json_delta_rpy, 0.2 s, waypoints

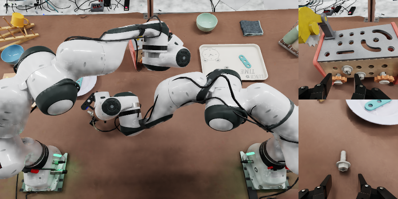R 223 293 36, 27 41 -87, 84 -54 1, 54. L 513 -6 185, 65 32 -69, 27 -95 -18, 44. Camera -188 -2 1049, 44 2 -90, -1 -100 -2

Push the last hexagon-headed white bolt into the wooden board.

{"right": {"position": {"x": 4.0, "y": 14.8, "z": -11.0}, "rotation": {"roll": 0.7, "pitch": -0.2, "yaw": -0.2}}, "left": {"rotation": {"roll": 0.0, "pitch": 0.1, "yaw": 0.1}}}
